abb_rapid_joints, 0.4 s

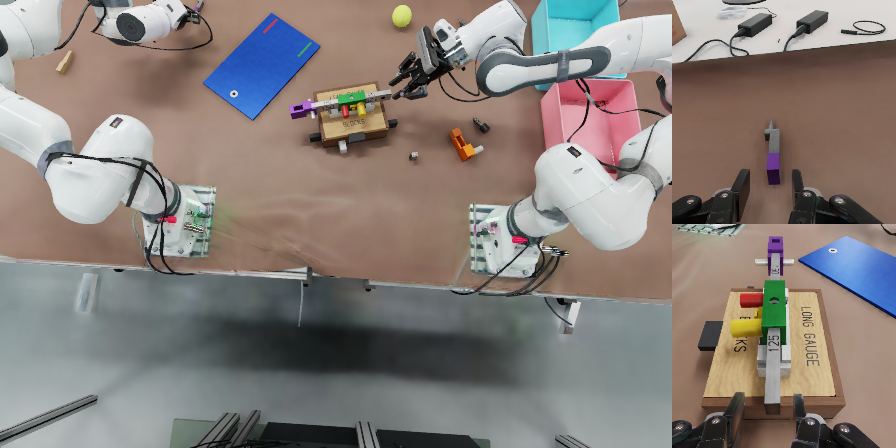R joints 125 -68 -104 -141 -51 154 -47, 380 -138 139, -15 69 -70, 97 23 1, 41. L joints 69 68 -58 -109 147 161 -83, 709 572 42, 78 -9 -61, -15 -99 -4, 36. Camera -246 9 1035, 22 1 -98, 6 -100 0
T_ROB_R: MoveAbsJ [125.5,-67.9,-103.6,-140.7,-50.7,154.2,-47.2], vmax, fine, tool0;
T_ROB_R: g_MoveTo 40.8;
T_ROB_L: MoveAbsJ [68.7,68.1,-57.7,-108.9,147.2,161.0,-82.5], vmax, fine, tool0;
T_ROB_L: g_MoveTo 35.5;

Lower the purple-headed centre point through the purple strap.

T_ROB_R: g_MoveTo 40.1;
T_ROB_L: MoveAbsJ [65.8,72.4,-56.4,-103.1,146.0,163.1,-80.8], vmax, fine, tool0;
T_ROB_L: g_MoveTo 36.2;
